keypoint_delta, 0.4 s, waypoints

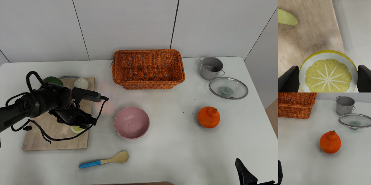R 283 471 119, -8 45 89, 99 -4 10, 100. L -221 677 308, 2 100 7, 97 0 -25, 58. Camera 750, 0 84 55, 100 0 0

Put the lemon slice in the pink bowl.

L678472502492499474529500527
